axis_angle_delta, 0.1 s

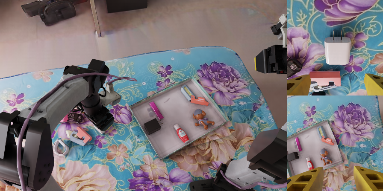R 254 -369 318, 50 15 -85, 0 -98 -17, 36. L 277 125 82, -1 1 -100, -77 -64 0, 65. Camera -81 19 808, 51 -8 -86, -15 -99 0

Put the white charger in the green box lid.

right position: 0.0 -0.1 0.2; rotation: -0.41 -0.85 -0.34 0.5; gripper: 3.5
left position: 0.2 -0.1 -0.1; rotation: 0.00 -1.00 0.06 0.4; gripper: 6.5
